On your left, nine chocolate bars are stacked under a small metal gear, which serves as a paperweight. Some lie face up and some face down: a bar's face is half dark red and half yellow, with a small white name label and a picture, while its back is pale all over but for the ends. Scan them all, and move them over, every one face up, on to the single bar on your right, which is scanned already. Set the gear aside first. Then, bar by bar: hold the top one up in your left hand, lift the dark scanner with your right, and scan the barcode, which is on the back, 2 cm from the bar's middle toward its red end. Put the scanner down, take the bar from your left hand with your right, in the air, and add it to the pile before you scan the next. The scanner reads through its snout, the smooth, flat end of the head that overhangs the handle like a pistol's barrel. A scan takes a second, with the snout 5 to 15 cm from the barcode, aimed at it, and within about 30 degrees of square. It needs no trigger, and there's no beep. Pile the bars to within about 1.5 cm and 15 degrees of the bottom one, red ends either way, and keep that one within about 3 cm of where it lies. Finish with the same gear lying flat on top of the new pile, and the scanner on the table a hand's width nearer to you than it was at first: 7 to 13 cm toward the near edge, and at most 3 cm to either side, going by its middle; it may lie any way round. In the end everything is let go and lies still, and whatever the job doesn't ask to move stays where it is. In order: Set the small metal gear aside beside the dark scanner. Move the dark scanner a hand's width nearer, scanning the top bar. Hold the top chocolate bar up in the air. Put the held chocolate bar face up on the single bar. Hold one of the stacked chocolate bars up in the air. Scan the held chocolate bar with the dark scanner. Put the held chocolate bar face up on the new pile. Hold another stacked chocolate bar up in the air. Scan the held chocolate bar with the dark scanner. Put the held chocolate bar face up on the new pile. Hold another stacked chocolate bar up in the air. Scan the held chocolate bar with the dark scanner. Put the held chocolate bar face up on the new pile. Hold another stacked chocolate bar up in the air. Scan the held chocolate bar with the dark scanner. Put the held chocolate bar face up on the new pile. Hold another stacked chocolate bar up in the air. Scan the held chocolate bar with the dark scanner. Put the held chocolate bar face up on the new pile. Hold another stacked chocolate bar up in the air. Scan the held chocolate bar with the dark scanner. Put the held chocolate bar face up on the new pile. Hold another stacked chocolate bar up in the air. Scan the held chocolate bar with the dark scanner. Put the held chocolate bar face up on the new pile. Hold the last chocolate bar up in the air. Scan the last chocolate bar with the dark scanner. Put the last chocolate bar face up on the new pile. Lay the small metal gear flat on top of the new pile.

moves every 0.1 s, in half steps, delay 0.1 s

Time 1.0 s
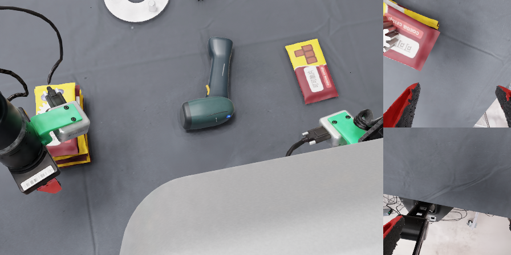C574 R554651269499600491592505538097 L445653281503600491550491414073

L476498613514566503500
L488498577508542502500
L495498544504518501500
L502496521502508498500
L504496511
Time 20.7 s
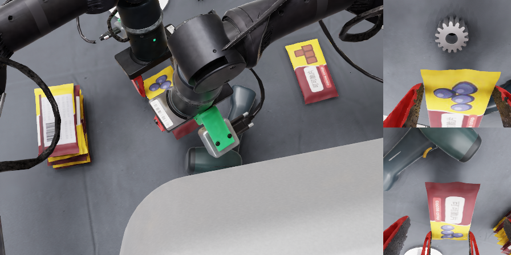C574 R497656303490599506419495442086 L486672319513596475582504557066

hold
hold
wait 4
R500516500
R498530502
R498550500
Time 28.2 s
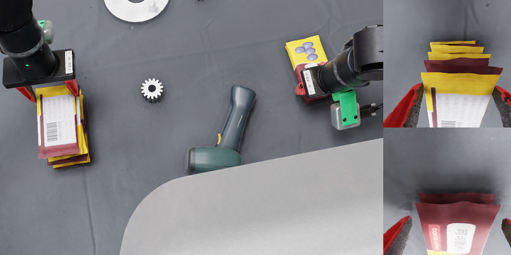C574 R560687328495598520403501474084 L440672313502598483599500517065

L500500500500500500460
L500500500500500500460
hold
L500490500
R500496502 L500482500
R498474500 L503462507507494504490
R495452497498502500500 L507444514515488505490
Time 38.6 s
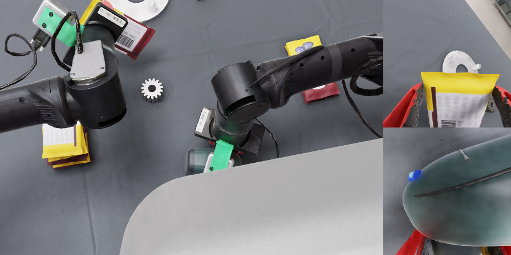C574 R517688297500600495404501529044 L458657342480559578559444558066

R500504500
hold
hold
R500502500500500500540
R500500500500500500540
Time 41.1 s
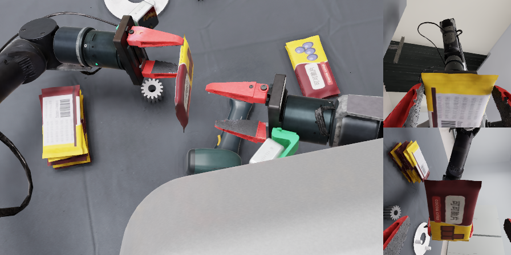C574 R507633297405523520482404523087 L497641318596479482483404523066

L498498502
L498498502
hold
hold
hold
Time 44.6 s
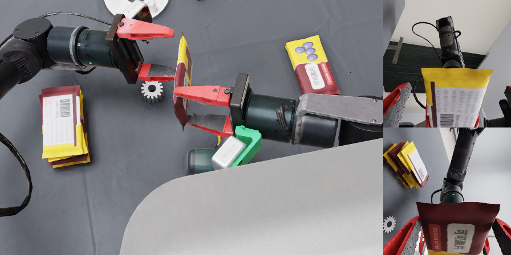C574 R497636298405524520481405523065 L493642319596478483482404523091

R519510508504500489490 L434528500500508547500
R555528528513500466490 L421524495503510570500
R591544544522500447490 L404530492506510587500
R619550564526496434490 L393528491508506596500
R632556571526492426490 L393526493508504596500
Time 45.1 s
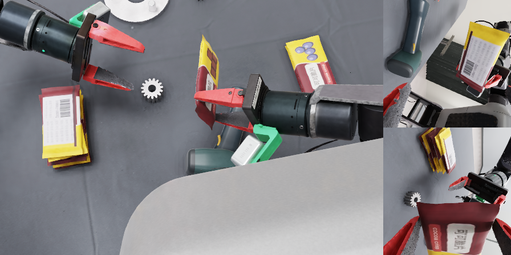C574 R508645301415549520453413512065 L476652316591531473538410523092

R637554578523490423490 L396524490510504594500
R635554578521488423490 L398526490512502595500
R633554576516482424490 L402526489515502593500
R630556569510478424490 L406526488515502591500
R618550562504480431490 L431518489512502570500
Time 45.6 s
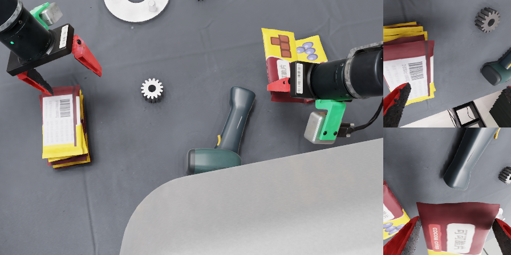C574 R542661317462590521408464486065 L449661314533592478594470519092

R599546552500480441490 L453512492510502547500
R558528533498488463490 L474508497507500526500
R527518516498496481490 L490504498502502509500
R507508506499496494490
hold
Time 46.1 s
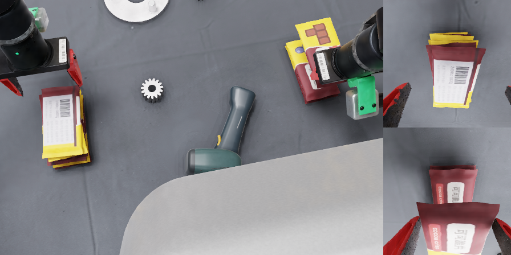C574 R560669327494598520403500474065 L441663313505598483599498517092

hold
hold
R502516500 L500514500
R500530500 L502528500500502502500
R500552498 L507548497498506502500
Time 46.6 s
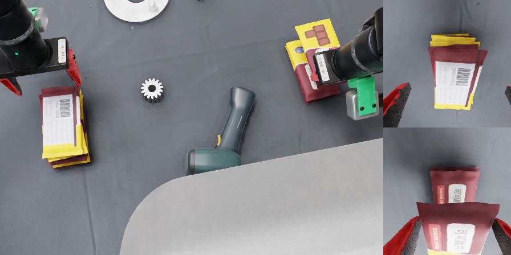C574 R561671327495598520404501474065 L440664313504599483599499516092

R499568496 L511560498498508502500
R500564492 L515552499
R498552489 L513538499
R497530493 L508520502
R497516497 L503510503
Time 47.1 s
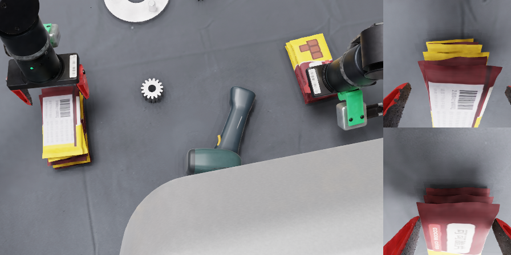C574 R561683326495598520403501474065 L441674312502598482599501513092

R498506500 L503504503
L505504503
L503502503
L503502503
hold
hold
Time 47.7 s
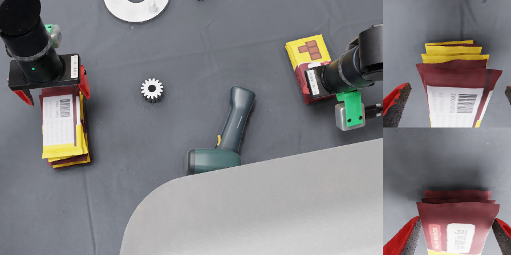C574 R561684327495598520404500474065 L441675312502598482599501513092

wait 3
R500500498500500500521 L500500500500502500460
R500500498498500500521 L500500500500502500460
R500500498498500498517 L502500500500500500460
L500500500500500500460
L500500500500500500460
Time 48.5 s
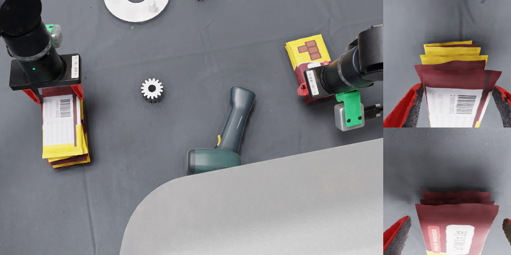C574 R561684327495598519404500473085 L442675312502598482599500512066

L500500500500500500460
hold
R500498502 L500492500
R500498500 L500482500
R498476500500502500500 L505462507506496501490
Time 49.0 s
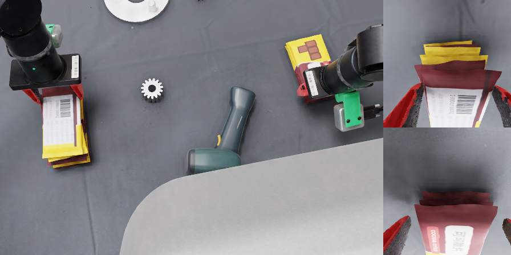C574 R561685326495598519404501473085 L442675312502598482599500512066

R495454497 L507444514513490505490
R466446485497510503500 L517444534537472510490
R441452471493520505500 L526458553556454514490
R399460446487528505500 L536464561570448509490
R368462429483534504500 L541466564577448504490
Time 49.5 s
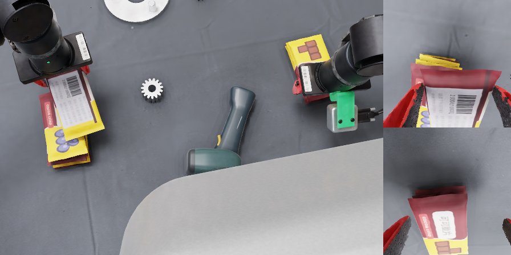C574 R555676321498599514401499489085 L447665321495599512592500540066

R352462419483532504500 L541468564581450495490
R348462416483532504500 L542474560582452489490
R365466426484528501500 L540480552573464485490
R377470433486524499500 L541486546565472485490
R417480456492514500500 L531494527541484488490
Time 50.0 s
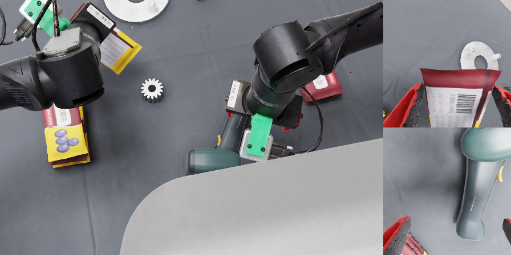C574 R525669302499600498403500524085 L454656340481569570564455562066

R450486475498504502500 L523502509520494494490
R481494492 L508500502507498497490
R494496499 L502496502
L500496502
L502496500
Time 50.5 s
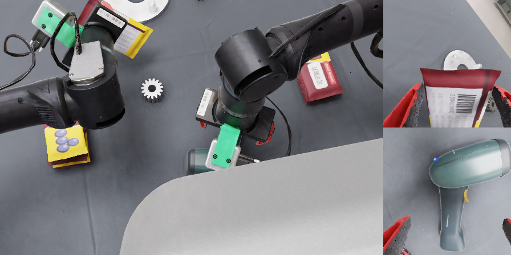C574 R517667298499600495404500529085 L458657342480559578559444558065

L502496500
L502496500
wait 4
R500514500
R500526500
R500560498
R502590492498498498500
R503596484495498497500
R502588480495500497500
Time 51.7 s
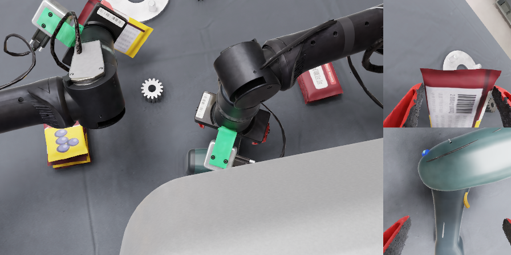C574 R516677299498600498404499528085 L458657342480559578559444558065

R501562486
R501544486
R500524492
R499512494
R499506496
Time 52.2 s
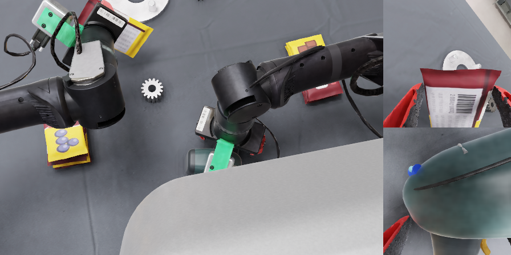C574 R517688298500600496404501529085 L458657342480559578559444558065

R499504496
R499504496
R499504496
R498502498
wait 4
R500500500500498500460
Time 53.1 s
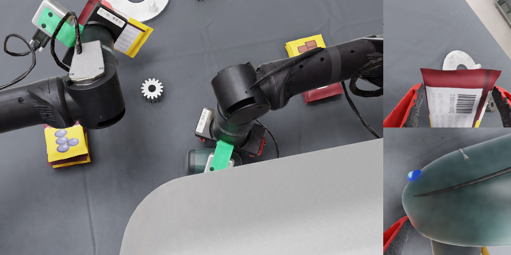C574 R517689297500600496404501529085 L458657342480559578559444558065

R500500500500498500460
R500500500500500500460
R500500500500500500460
R500500500500500500460
R500500500500500500460
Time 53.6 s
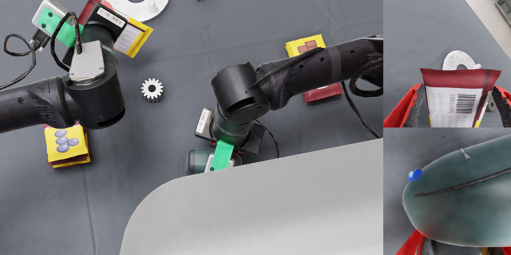C574 R517689297500600496404501528044 L458657342480559578559444558066

R500500500500500500460
R500492500
R500484500
R491456504493514503490
R482428506487524505490
R462406527474548509490
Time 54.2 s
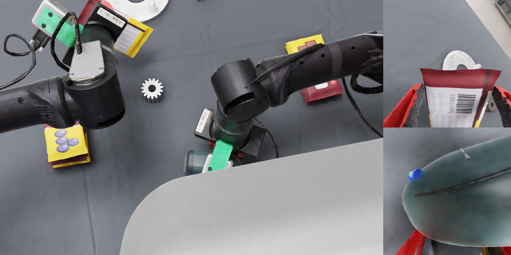C574 R516685295499599490406503535044 L458657342480559578559444558065

R447402538461570510490
R439398548454580504490
R439396544445580500490
R443406539448570495490
R446418531451560491490
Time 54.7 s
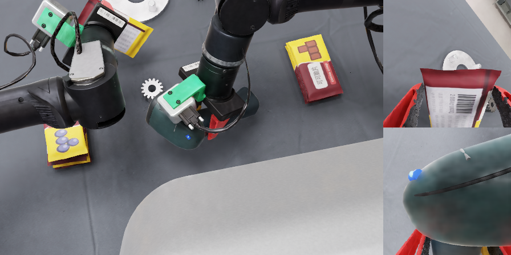C574 R504664300480587455444528578044 L458657342480559578559444558066

R461444518469536493490
R477466511484516497490
R489482502494504499490
R496488499
R500490502
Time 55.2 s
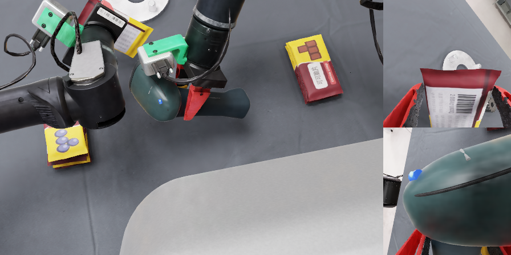C574 R497655303471577443464546581044 L458657342480559578559444558066

R500490502
R500490502
R500490502
R500492502
R500496500
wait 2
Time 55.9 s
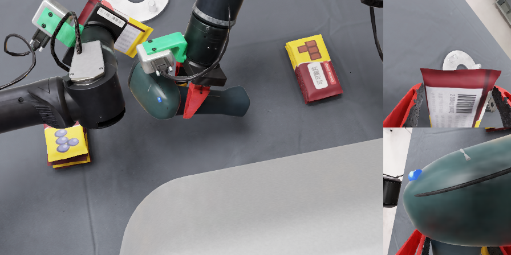C574 R497654303471577444464546581044 L458657342480559578559444558066

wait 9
R504506499504496501490
R508510500510492502490
R526534493529472506490
R541556488545452510490
R558576480554434507490
R566588477560424505490
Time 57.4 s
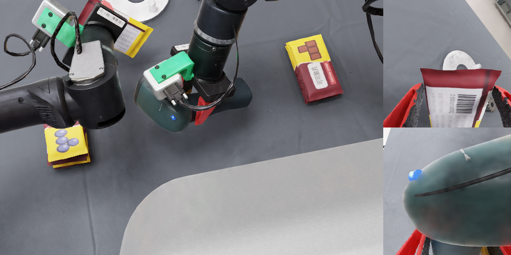C574 R502661303479589459442522578044 L458657342480559578559444558066

R566596471554422497490
R564598469547424490490
R545594473533444491490
R529588471518462492490
R517564479507482495490
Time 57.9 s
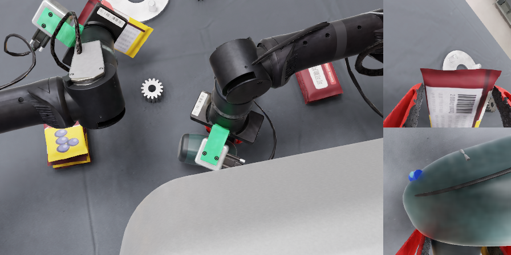C574 R515682300498600494406500534044 L458657342480559578559444558066

R508540483
R502518492
R498508498
R498504500
R498504500
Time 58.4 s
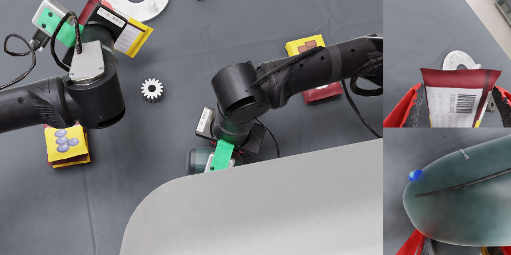C574 R517688298500600496404502529044 L458657342480559578559444558066

R498504498
R498504498
R500504498
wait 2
R500502500500500500540
R500500502500500500540
R500474500500500500538 L502496498497506497490
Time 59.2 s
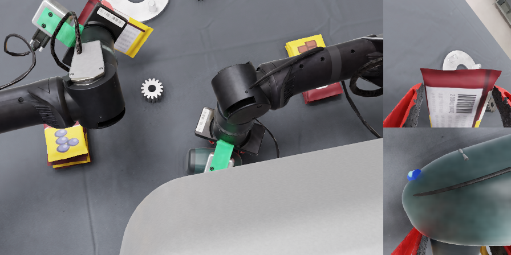C574 R517688298500600496404501529059 L458657342480559578559444558066

R500450500500500500518 L507494497493510496490
R499416506501500504505 L519480490480530488490
R498396510505500507500 L526470483468548479490
R493396513512502531500 L525454479463554463490
R487404512517506555500 L525450479458552450490
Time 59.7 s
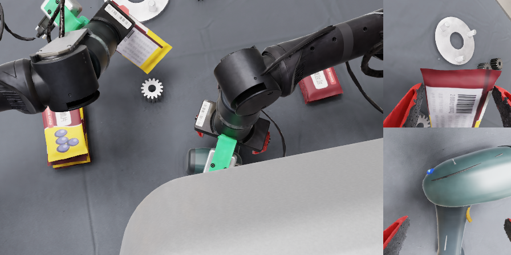C574 R515673296493600496404495529087 L468654338511574566568446550066

R497406512517510571500 L525454479460544440490
R502404511519512584500 L530458482465536433490
R506404510518512588500 L538470477471532426490
R509410506516512585500 L542476476474530421490
R512424503511512580500 L547490471481530416490
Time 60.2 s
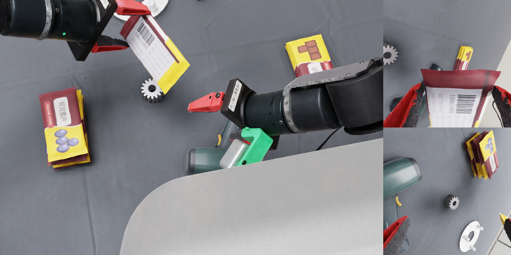C574 R507647297428569513436428527087 L480643330573564525552425540066

R509432496508508575500 L556494467487532409490
R511462496505506552500 L563502462500538406490
R511486496502504529500 L565510465510540408490
R487504501497502512500 L559514472513532429490
R468514507 L556514479515526450490
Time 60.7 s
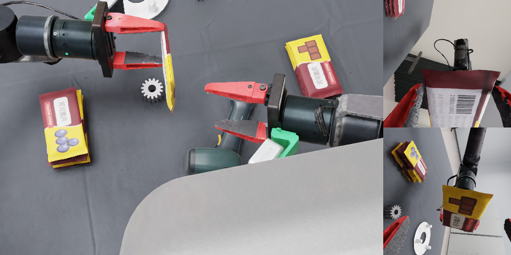C574 R507632296405524520481405522087 L491640320600495493497404528066

R449516509 L535506487510516472490
R441514508 L522504501503504488490
R452510504 L508500500
R467506501 L498502502
R484504501 L495502503
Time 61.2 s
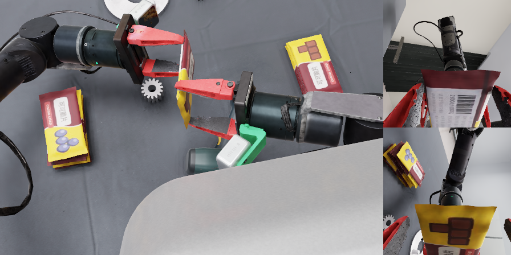C574 R497635298405523520481404523087 L498641318596479482483404523066

R493504503 L495502503
R500504502 L495502503
R499504504 L496502501
hold
hold
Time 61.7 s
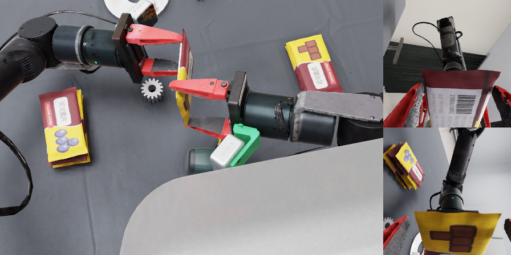C574 R496635298405524520481405523087 L497641318596478483482404522066

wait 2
R504498501
R506498501
R508498502498502500500
R508498502
R505498503
R504498501
hold
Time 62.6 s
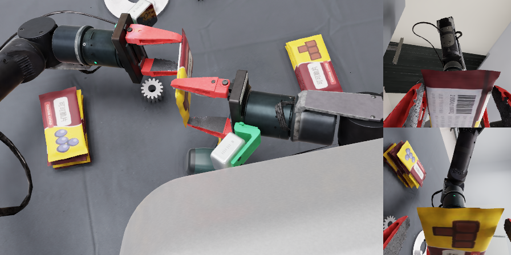C574 R497636299405524520481405525087 L497641318596478483482404523066

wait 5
R500498498500500500460
R500500500500500500460
R500500500500500500460
R500500500500500500460
R500500500500500500460
